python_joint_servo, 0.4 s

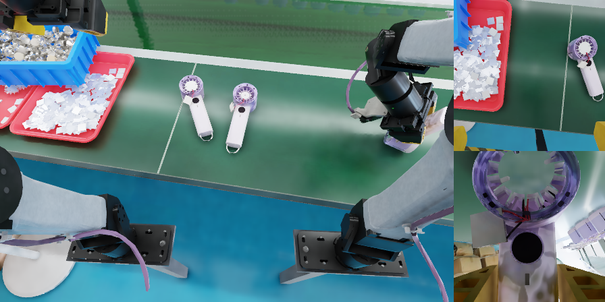R joints -9 95 57 -54 48 -64, 244 -396 99, -14 -73 -67, 85 -44 29, 39. L joints 13 78 98 -83 5 11, 278 277 305, 45 1 -89, 0 -100 -1, 89. Camera -90 -3 549, 51 4 -86, 4 -100 -2
right.servo_j([-0.157, 1.652, 0.999, -0.947, 0.838, -1.119])
right.gripper.move(0.039)
left.servo_j([0.220, 1.366, 1.709, -1.457, 0.090, 0.196])
left.gripper.move(0.089)

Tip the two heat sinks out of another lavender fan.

right.servo_j([-0.027, 1.890, 1.109, -1.256, 1.176, -0.932])
right.gripper.move(0.032)
left.gripper.move(0.090)
